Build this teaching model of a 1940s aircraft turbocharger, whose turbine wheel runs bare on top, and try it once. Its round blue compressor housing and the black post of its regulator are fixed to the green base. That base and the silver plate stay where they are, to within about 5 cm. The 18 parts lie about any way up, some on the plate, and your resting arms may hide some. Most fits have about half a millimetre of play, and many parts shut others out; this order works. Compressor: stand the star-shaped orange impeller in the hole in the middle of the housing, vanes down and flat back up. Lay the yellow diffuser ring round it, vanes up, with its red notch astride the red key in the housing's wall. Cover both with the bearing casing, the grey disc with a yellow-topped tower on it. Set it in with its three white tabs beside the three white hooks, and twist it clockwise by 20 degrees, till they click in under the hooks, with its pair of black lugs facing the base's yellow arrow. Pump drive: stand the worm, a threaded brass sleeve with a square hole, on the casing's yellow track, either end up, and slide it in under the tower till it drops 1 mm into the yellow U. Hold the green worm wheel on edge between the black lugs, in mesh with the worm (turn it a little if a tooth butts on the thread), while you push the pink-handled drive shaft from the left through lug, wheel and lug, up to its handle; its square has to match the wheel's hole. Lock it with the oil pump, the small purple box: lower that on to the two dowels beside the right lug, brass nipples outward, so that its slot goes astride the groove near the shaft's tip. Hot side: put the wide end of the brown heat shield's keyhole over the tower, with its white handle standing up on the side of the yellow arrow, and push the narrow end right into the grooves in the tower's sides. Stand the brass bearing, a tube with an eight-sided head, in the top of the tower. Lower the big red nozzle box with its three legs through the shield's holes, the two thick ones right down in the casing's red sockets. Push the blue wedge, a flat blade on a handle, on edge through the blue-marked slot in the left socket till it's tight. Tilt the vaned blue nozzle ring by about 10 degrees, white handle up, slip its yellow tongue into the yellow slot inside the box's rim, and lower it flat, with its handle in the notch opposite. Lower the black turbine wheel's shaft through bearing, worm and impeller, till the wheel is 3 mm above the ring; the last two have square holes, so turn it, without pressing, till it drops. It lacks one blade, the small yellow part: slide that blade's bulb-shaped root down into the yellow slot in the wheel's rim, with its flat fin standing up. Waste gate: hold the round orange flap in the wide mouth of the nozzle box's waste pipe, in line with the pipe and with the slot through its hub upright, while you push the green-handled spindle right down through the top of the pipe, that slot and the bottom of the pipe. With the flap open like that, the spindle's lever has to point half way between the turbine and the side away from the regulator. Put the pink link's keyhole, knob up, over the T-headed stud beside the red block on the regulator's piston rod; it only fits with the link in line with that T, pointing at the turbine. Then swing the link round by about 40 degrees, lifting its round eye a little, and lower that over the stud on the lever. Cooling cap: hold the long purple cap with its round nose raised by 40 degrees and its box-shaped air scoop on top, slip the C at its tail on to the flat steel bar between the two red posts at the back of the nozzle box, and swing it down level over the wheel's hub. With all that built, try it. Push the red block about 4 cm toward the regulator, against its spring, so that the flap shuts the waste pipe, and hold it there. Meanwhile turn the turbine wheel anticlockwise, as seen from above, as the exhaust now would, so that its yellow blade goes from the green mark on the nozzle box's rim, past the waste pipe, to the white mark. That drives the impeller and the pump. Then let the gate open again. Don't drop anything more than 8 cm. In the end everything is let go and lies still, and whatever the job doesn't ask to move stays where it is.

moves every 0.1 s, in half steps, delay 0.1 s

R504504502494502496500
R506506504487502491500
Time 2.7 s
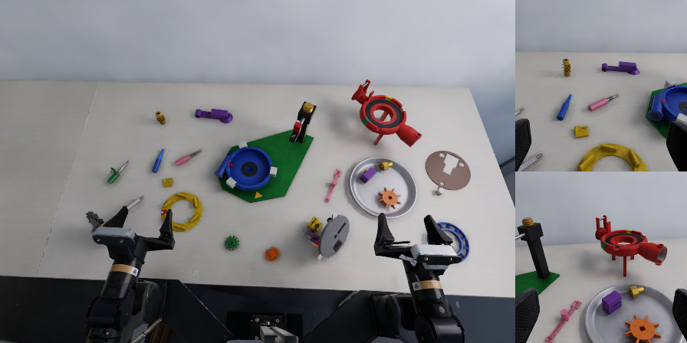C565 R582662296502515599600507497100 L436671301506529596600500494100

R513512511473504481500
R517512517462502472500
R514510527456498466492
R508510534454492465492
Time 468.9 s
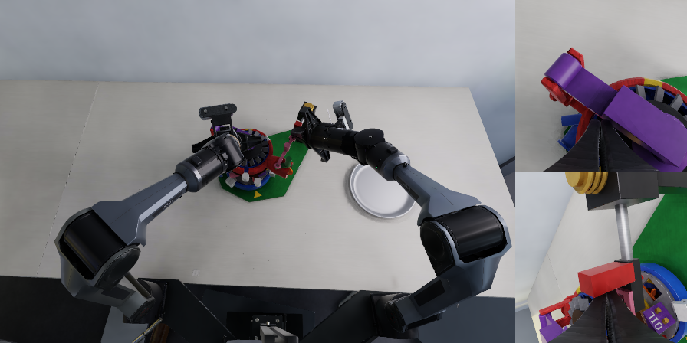C565 R525672359440560553544580460000 L482671348493581559599499514000

R529486546 L496530492496502504500
R526486541504506500500 L494522492
R526486537504506500500 L496514494
R522486529504506500500 L496510496
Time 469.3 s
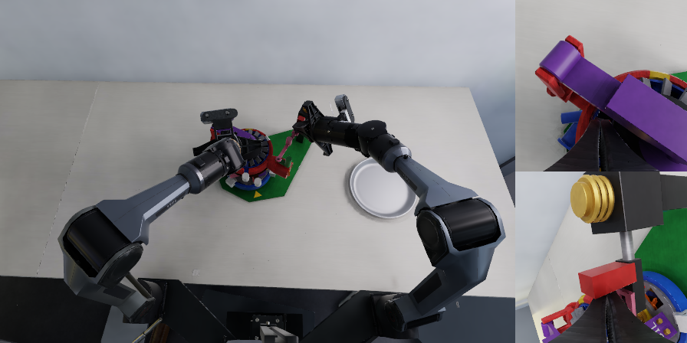C565 R527672363440560553544580459000 L482674348492581558599500514000

R519486523504506500500 L498508496
R517486519504506500500 L498508496
R517486519504506500500 L498508496
R517486519504506500500 L498506496
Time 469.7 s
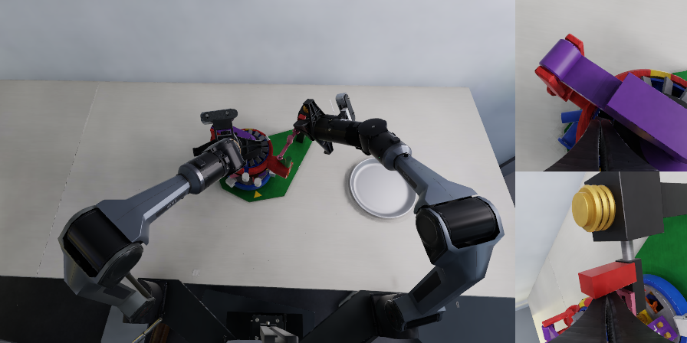C565 R528672364440560553544580459000 L482675347492581558599500514000

R517486519504506500500 L498506498
R515486517504506500500
R511488513504504500500
R509492510
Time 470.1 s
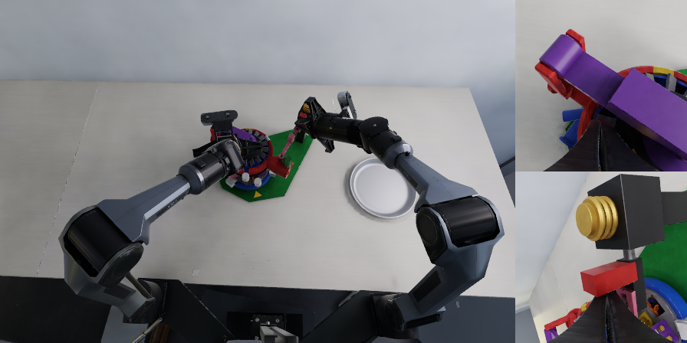C565 R529671366441560554544580459000 L482675347492581557599501513000

R504496506
R502498504
hold
hold
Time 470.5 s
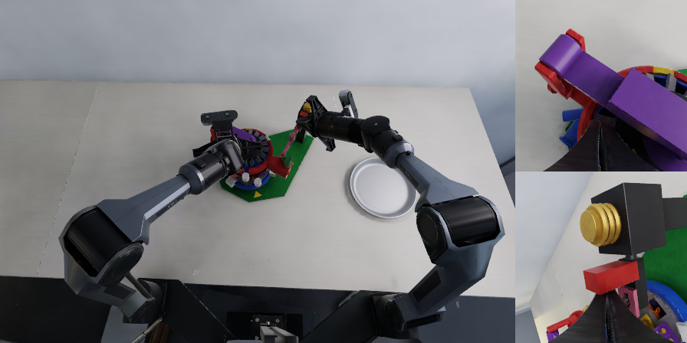C565 R529670366441559554544580459000 L482675347492581557599501513000

hold
hold
hold
hold
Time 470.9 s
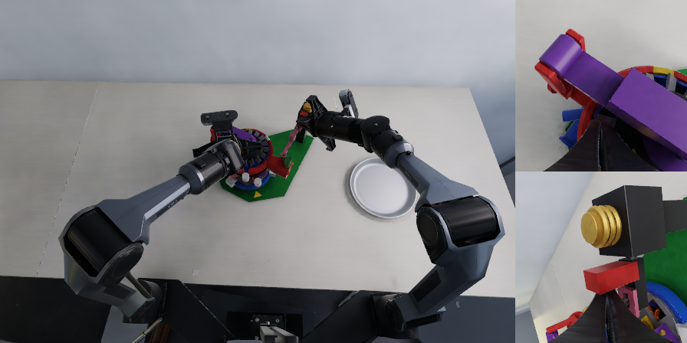C565 R530670366441559555544580460000 L482675347492581557599501513000

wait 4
L499500490
L499500482500496500500
L506498470
L512492463
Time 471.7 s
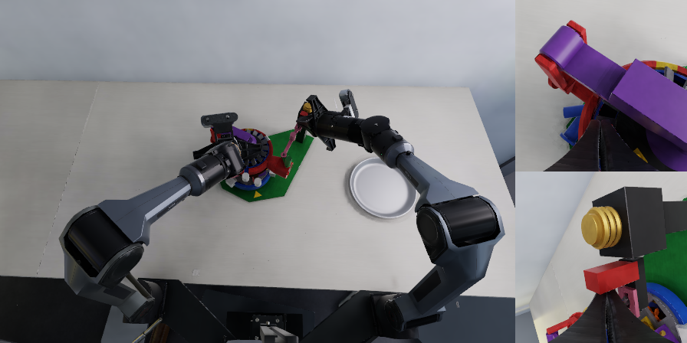C565 R530670366441559555544580460000 L482677345491582557599501514000

L518490461
L520490463
L526490466
L530490470
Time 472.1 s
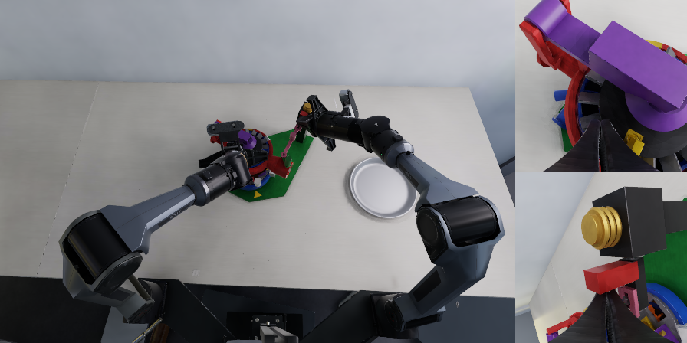C565 R530670366441559555544580460000 L487677340492582557599500514000

L535490478
L539490486
L542492494500498502500
L542492500
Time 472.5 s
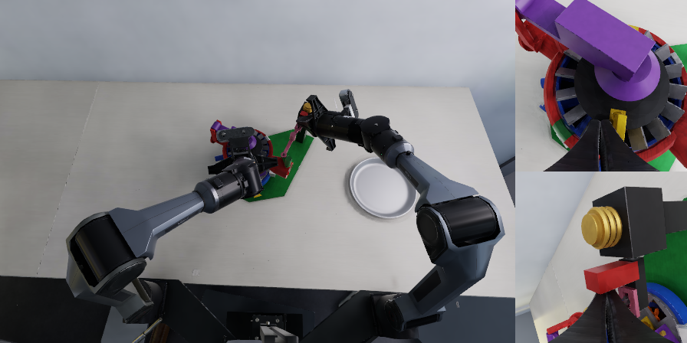C565 R530670366441559555544581460000 L493676337492581558599500514000

L542492506498500502500
L541494510
L539496518
L535496522
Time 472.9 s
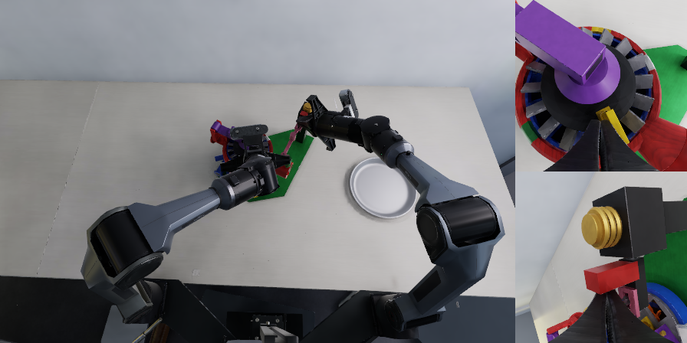C565 R530670366441559555544581460000 L500676339491581558599501514000

L532496526498502500500
L526496531
L518494535
L510494541
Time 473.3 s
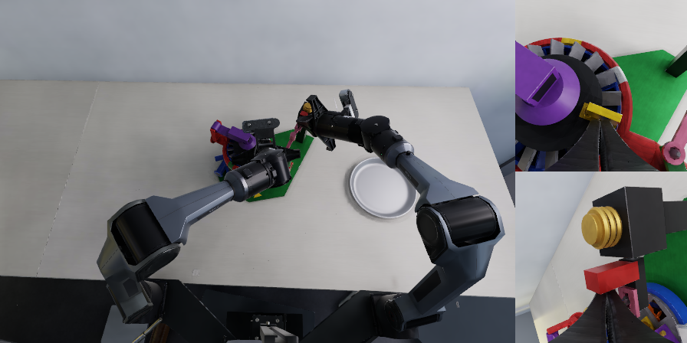C565 R530670366441559555544581460000 L506676344492581558599501512000

L500494542498498500500
L496496540
L492496533498498498500
L491496527
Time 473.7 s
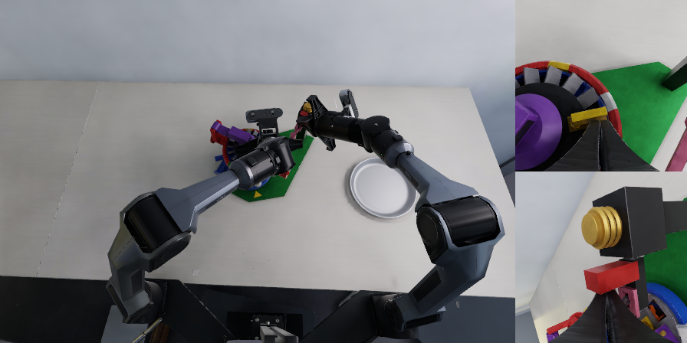C565 R530670366441559555544581460000 L506676351492581558599501512000

L491496519
L491494515
L493494510
L494494506
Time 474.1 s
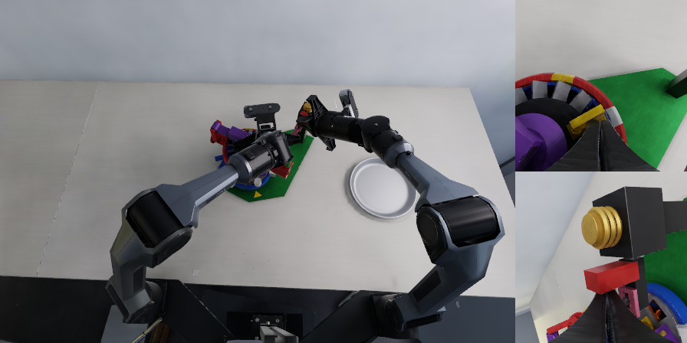C565 R530670366441559555544581460000 L505676353492581558599502512000

L496496504
L498496502
L498496502
L498496502
L498496502
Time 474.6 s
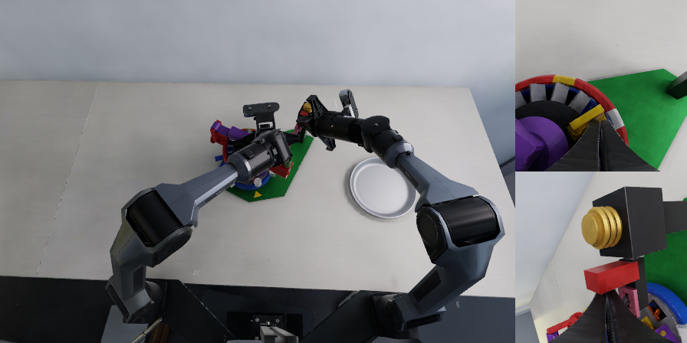C565 R530670366441559555544581460000 L505675353492581557599501513000

L498496502
hold
hold
hold
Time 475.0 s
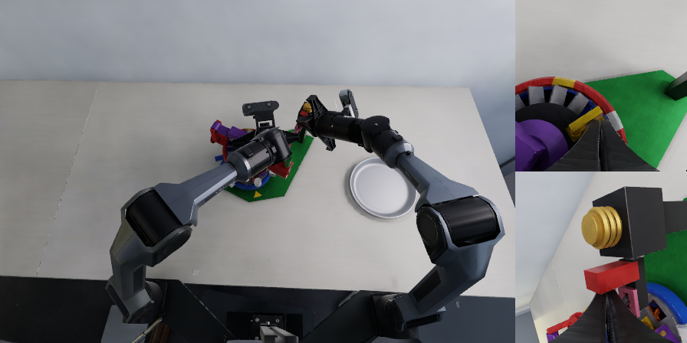C565 R530670366441559555544581460000 L505675354492582557599501513000

hold
R500498496 L498492492500498502500
R498498492502502500500 L495482484498498504500
R491498480 L495458474
R484500469 L496436468498500504500
R480500461 L510420465502502498500
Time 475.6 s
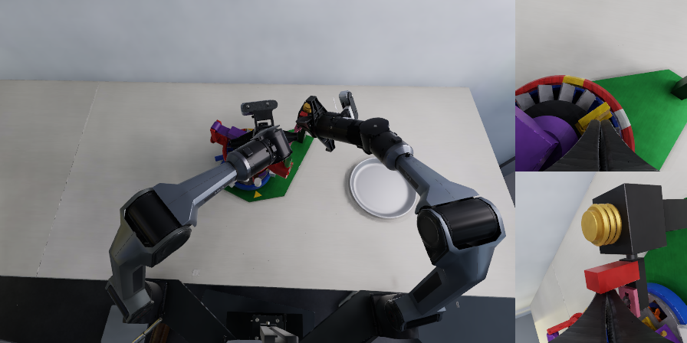C565 R529670365442559557543581460000 L503671352489582556599504515000

R477502455 L520416469504506494500
R477500449 L519442477504504494500
R479498445494496500500 L513466485504504496500
R495480440492494500500 L508484492
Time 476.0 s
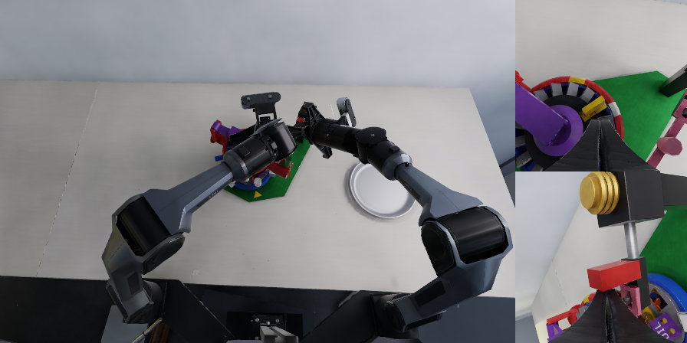C565 R527669359443558558542581460000 L504662349490582557599502514000

R512464437488494503500 L506490494
R521456443492494500500 L506490494
R521460451494492498500 L506490494
R508482461496490498500 L504492494
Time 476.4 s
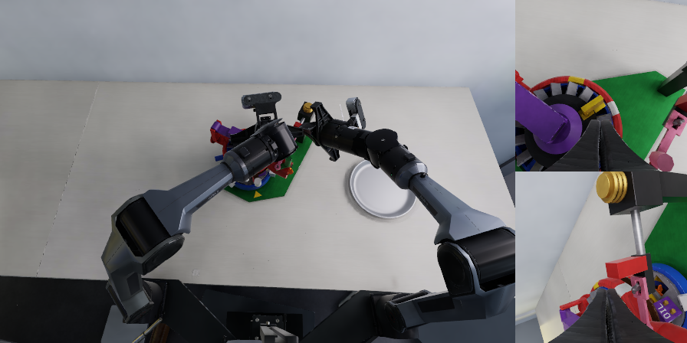C565 R531659355444558560541582460000 L505661348491582557599502514000

R496500470496490498500 L502494496
R491512476494490498500
R489516477494490498500
R489514477494490498500
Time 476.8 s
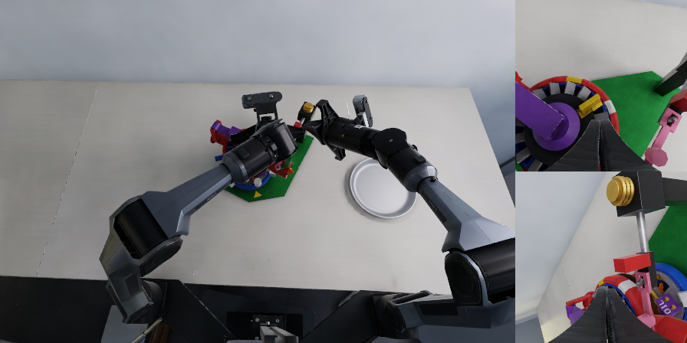C565 R533657354445557560541582460000 L505660348492581557599501513000

R489516477494490498500
R489516475494490498500
R489512479494492498500
R491508484496494500500
R494504492
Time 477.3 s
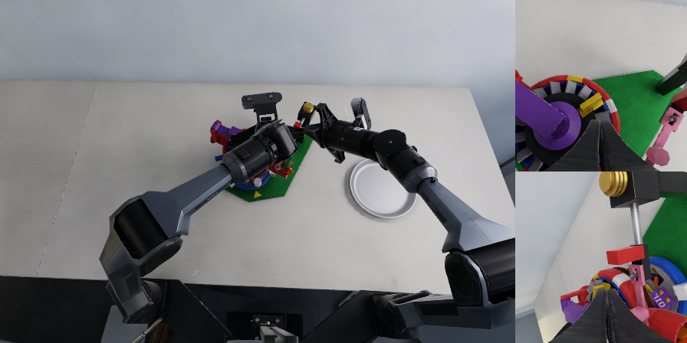C565 R532659352443559557543581460000 L505661348491581557599501513000

R496502496
hold
hold
hold
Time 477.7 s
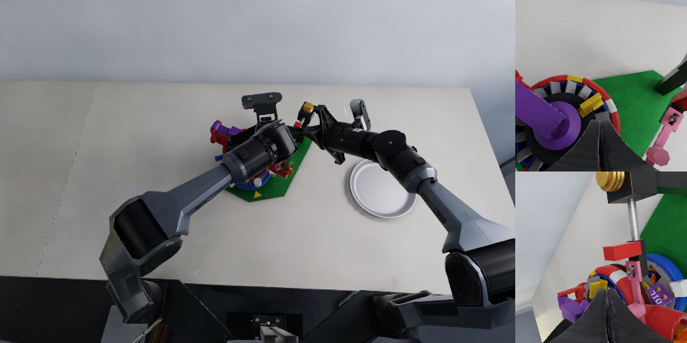C565 R532660351443559556543581460000 L505661348491581557599501513000

R504496496 L496490506502498496500
R508492492 L489482513506496494500
R515484483498500500514 L475460525509494489514
R521476477496500500508 L462444534513490485511
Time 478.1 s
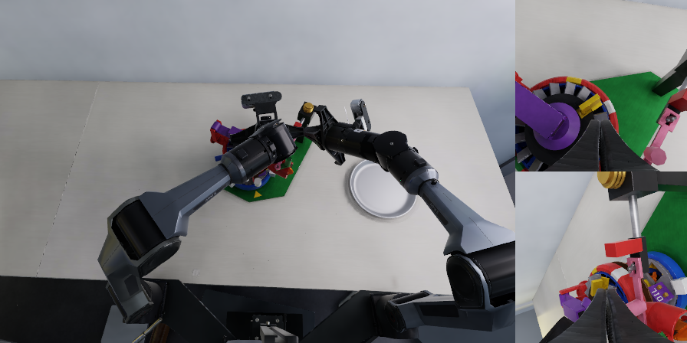C565 R532658350442559556543581460004 L505658348494581559599498513004

R529472474496500498526 L446430543517486481540
R533470474496500498522 L438420544519486481535
R533470474498502498540 L438422540517486481540
R533468476498502498532 L440428535517486483540
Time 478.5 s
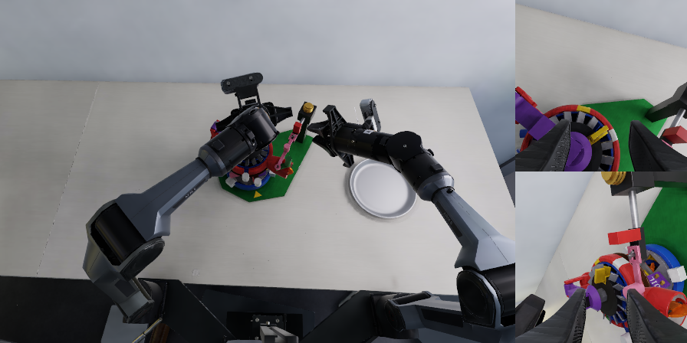C565 R536652345441559555543580459044 L496646355497575566597487519055

R531470478498502498540 L451446525513490487540
R531472478498502498530 L463460518510492491526
R527474488502502500526 L477480511504494496511
R524476499506504500513 L486494509
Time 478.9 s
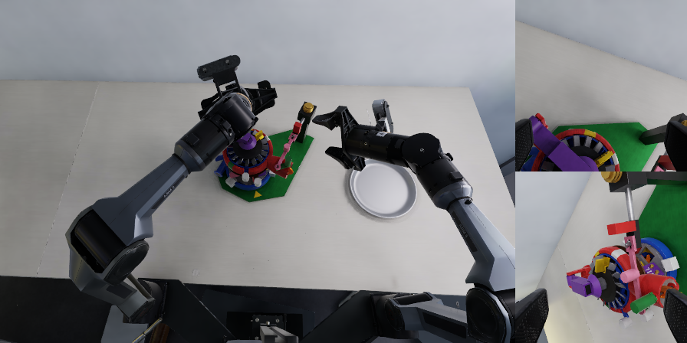C565 R540648341441560554543580459094 L490639357498571570595480522099

R516484505504504498505 L492496506
R508492506 L494496506
R506494506 L494496506
R504494506 L494498504
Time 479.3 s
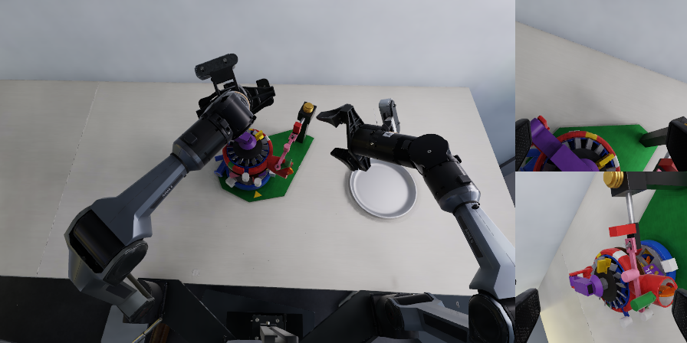C565 R541647341442560555543580459099 L490638358498571570595480523099

R504492506 L496502502
R504492506 L498504500
R504494506
R502496504
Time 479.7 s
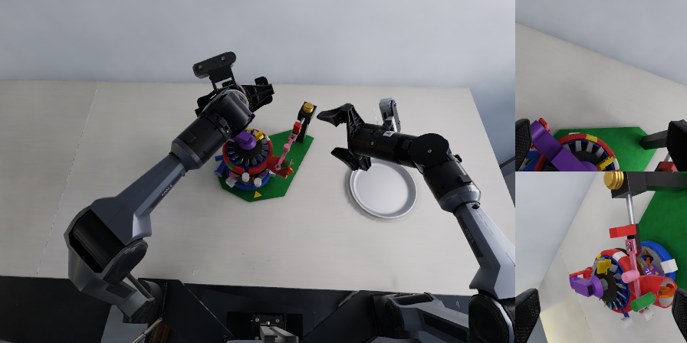C565 R541646341442560556543580459099 L489638358498571570595480523099

R502498502
hold
hold
hold
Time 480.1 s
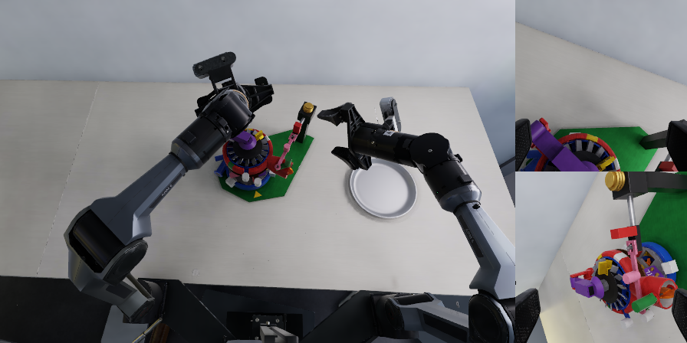C565 R542646341443560556543580459099 L489638358498571570595480523099

hold
hold
hold
hold
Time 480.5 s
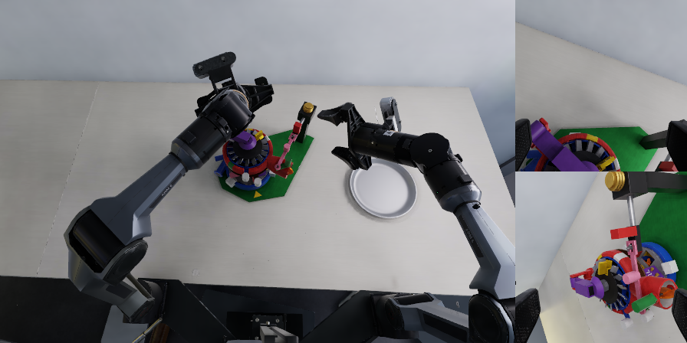C565 R542646341443560556543580459099 L489638358498571570595480523099

hold
hold
hold
hold
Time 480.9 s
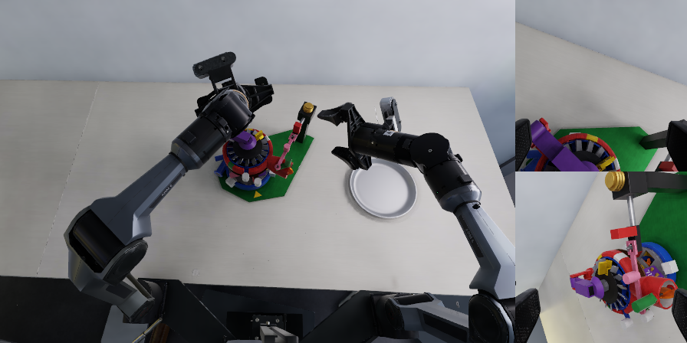C565 R542646341443560556543580459099 L489638358498571570595480523099

done
